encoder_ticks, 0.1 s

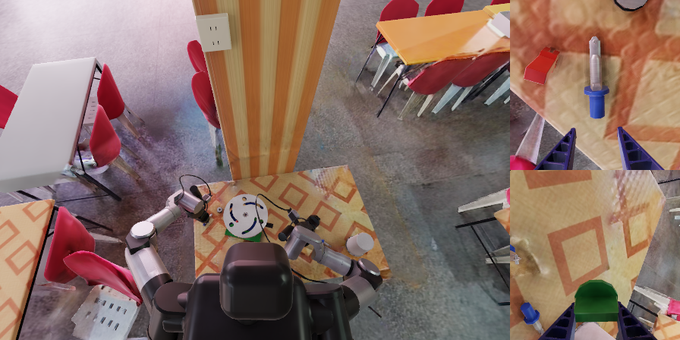R joints -25 -47 45 -129 0 107 -78, 365 -304 194, 56 -40 -73, 49 -55 68, 34. L joints -62 54 -77 -69 84 61 86, 401 281 68, 1 -5 -100, -46 -89 4, 37. Camera 37 -32 1314, 48 2 -88, 0 -100 -2
1761,1509,2557,580,2053,3263,1162,34,1341,2667,1172,1260,3004,2736,3030,37

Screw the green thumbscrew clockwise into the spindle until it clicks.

1720,1528,2550,602,2020,3287,1131,0,1341,2667,1172,1260,3004,2736,3030,38
